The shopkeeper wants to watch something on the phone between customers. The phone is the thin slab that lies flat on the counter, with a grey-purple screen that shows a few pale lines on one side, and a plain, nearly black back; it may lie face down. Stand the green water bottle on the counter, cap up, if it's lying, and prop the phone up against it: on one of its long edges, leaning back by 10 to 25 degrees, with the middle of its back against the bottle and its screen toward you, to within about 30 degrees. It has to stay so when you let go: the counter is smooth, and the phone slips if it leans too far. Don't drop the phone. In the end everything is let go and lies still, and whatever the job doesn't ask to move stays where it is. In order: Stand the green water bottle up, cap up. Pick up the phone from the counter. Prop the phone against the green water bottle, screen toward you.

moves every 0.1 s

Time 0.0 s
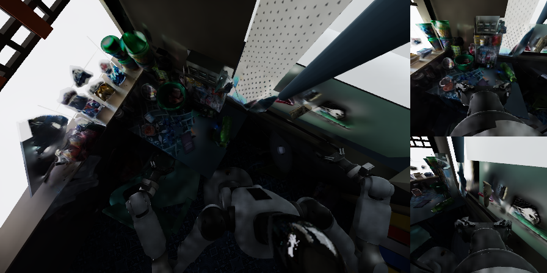C580 R667727273464557574590501543102e674693131 L440728258526558577595499468102e452697117

R493502502501496498500
R485504503502493495500
R475507504502489493500e510482506
R469508505503486491500e513479510
R466509506502484490500
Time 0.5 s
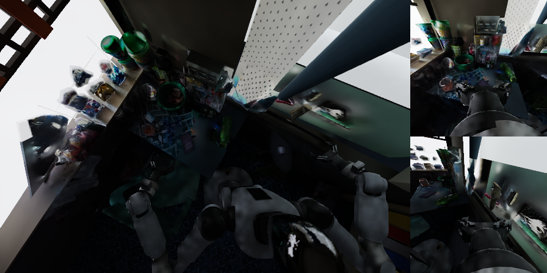C580 R659729274460558571582490556102e677688133 L440728258526558577595499468102e452697117

R465509506503484490500
R465509506503484490500
R465509506503484490500
R465508506504484490500
R465508506503484490500
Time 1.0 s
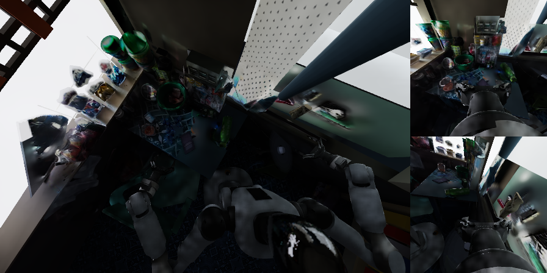C580 R641734278452563561558470576102e686685144 L440728258526558577595499468102e452697117

R465509506503484490500
R465508506504484490500
R465509505503484491500
R465508506503484490500
R465508506503484490500
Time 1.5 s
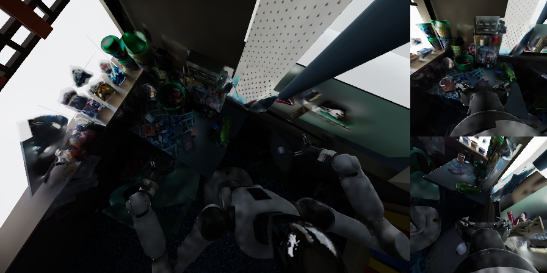C580 R626738282449568552531458586102e694682158 L440728258526558577595499468102e452697117

R465508505504484490500
R465508506504484490500
R464509505503484490500
R465509506503484490500
R466508505503484490500
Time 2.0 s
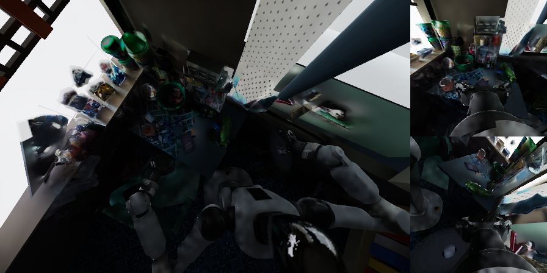C580 R608743285449576541494449586102e700679184 L440728258526558577595499468102e452697117

R466508505503484490500
R467508506504484490500
R468508507504484490500
R468508506503484490500
R467508507503484490500
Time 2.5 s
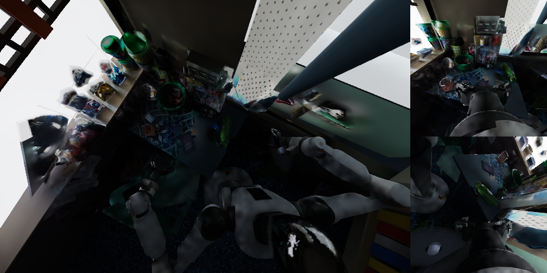C580 R591747288453582532461448576102e698675212 L440728258526558577595499468102e452697117

R467508508504484490500
R468508507504485489500
R468509507503485489500
R467508507503484490500
R468508508504484490500
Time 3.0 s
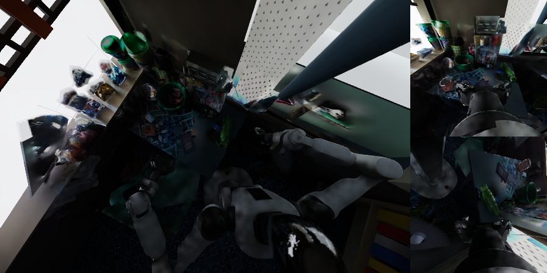C580 R575751292461589526433454558102e685671240 L440728258526558577595499468102e452697117

R468508508504485490500
R468508507503485489500
R467512509503485490500
R466515511504486491500
R465524511503489492500
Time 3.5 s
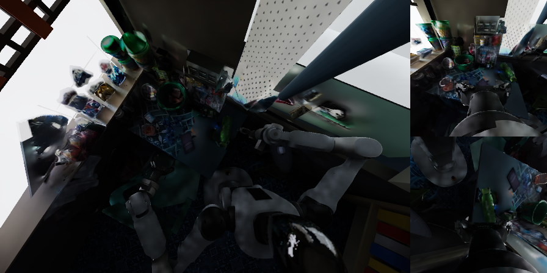C580 R560756296470593523414463537102e667667260 L440728258526558577595499468102e452697117

R463530510502490493500
R467531510501492494500
R471528510501494495500
R476523509501495497500
R480520507501496497500e470499511
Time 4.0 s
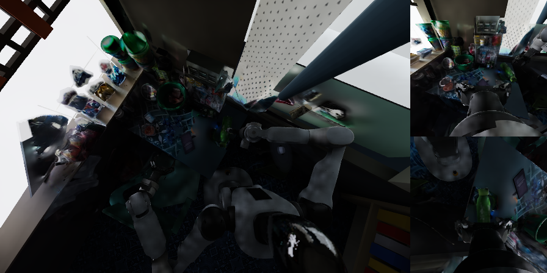C580 R543770301476595522407471522102e645670273 L440728258526558577595499468102e452697117

R486515506501497498500e476496508
R489510505501498498500
R494507505
R495506502500499499500
R498504501
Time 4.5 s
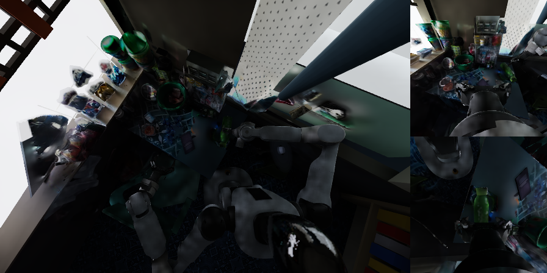C580 R539774302478595522406473520102e638670276 L440728258526558577595499468102e452697117

R499502501
hold
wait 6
R499505502
R498511503500499500500
R497520505
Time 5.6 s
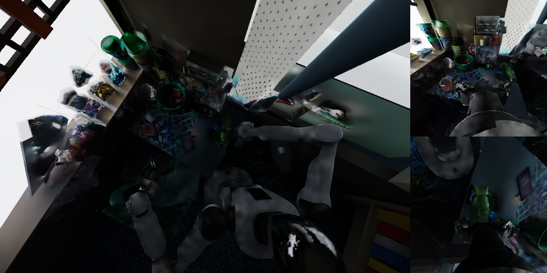C580 R538778304477595522405473518102e636672276 L440728258526558577595499468102e452697117

R496524506500499500500
R496526506
R496526506e485506503
R496523505e485503503
R498518505
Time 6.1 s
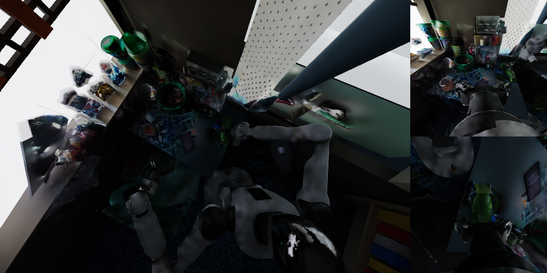C580 R535790306477595521405473517102e630676278 L440728258526558577595499468102e452697117

R498512504
R498508502
R499503501500500500460
R500501500500500500460e497496501
R500500500500500500460e497495500
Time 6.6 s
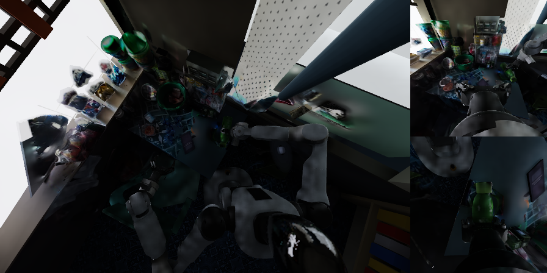C580 R535793307477595521405473517070e628677278 L440728258526558577595499468102e452697117

R500499501501500500460
R501499501500500500460
R501499501500500500460
R501499501500500500460
hold
hold
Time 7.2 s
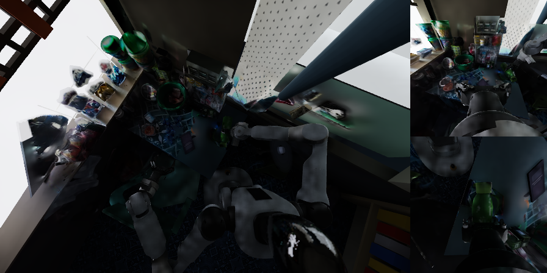C580 R535793307477595521405473517066e628677278 L440728258526558577595499468102e452697117

hold
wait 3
R499488500499501501490
R498477499497502502490
R494467500494503505490
R491465498491504507490
